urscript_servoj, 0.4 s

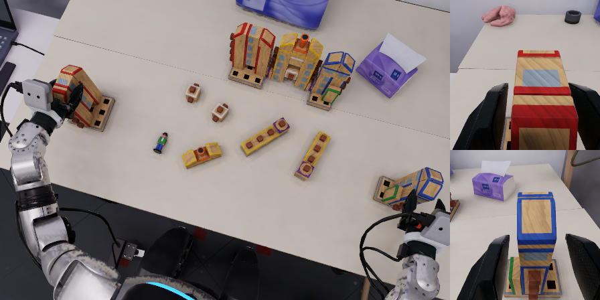R joints -22 -53 -11 17 43 27 18, 408 -347 153, 96 3 -28, 3 -100 -1, 49. L joints -8 50 40 18 -26 30 -33, 318 455 151, 94 18 -27, 19 -98 0, 49. Camera 137 -22 857, 26 12 -96, 43 -90 0
servoj([-0.3804, -0.9222, -0.1884, 0.2936, 0.7460, 0.4766, 0.3075]) # right
rq_move(106) # right
servoj([-0.1419, 0.8799, 0.6991, 0.3080, -0.4588, 0.5278, -0.5688]) # left
rq_move(105) # left

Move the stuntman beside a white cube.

rq_move(102) # right
servoj([-0.0404, 0.8805, 0.7959, 0.1367, -0.5078, 0.6301, -0.5663]) # left
rq_move(102) # left
